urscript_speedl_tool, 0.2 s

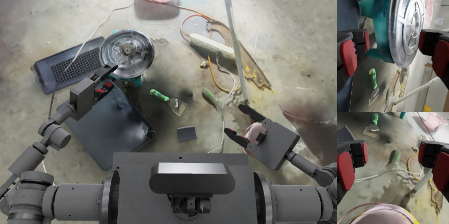R 316 1294 367, -57 50 65, 48 -44 76, 106. L -287 1313 601, 43 52 74, 31 -85 42, 106. Camera 1489, 0 95 30, 100 0 0

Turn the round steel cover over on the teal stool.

speedl(in_tool([0.010, -0.033, 0.043, 0.19, -0.12, -0.03]), a=5) # right
rq_move(0) # right
speedl(in_tool([-0.002, 0.008, 0.029, -0.05, 0.03, -0.03]), a=5) # left
rq_move(0) # left
